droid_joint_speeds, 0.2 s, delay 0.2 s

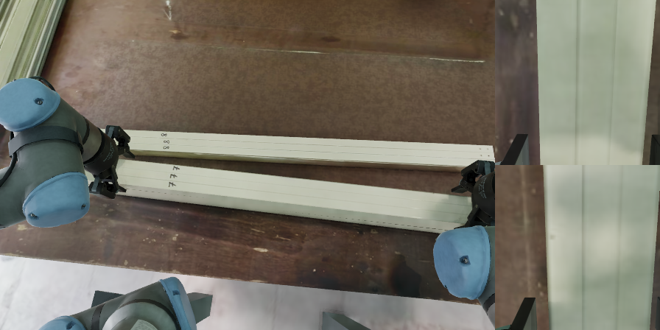R joints -79 -74 -138 -58 90 100, 335 -371 120, 0 0 -100, -100 0 0, 73. L joints -62 -73 -138 -59 90 -63, 338 327 121, 0 0 -100, 100 0 0, 74. Camera 164 -21 783, 31 11 -94, 13 -99 -8

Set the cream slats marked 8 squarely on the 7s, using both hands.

[0.00, 0.09, 0.12, -0.21, 0.00, 0.00, 0.16, 0.00, 0.09, 0.12, -0.21, 0.00, 0.00, 0.16]
